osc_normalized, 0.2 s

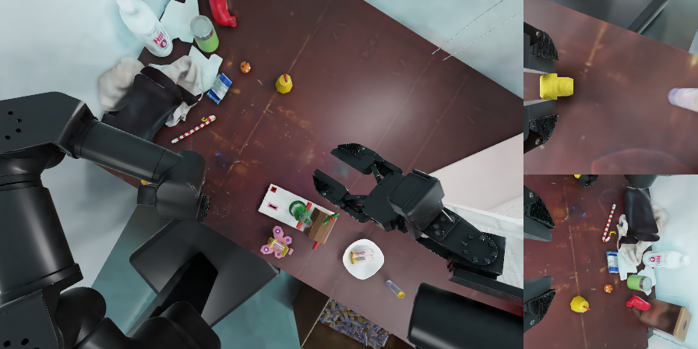R 505 139 322, -13 70 -70, 98 20 1, 42. L 182 282 21, -9 10 -99, 75 67 0, 29. Camera 406 224 778, -4 -4 -100, 77 -63 0

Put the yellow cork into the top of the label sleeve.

[0.000, 0.000, 0.000, 0.000, 0.000, 0.000, 0.01, 0.000, 0.000, 0.000, 0.000, 0.000, 0.000, 0.50]
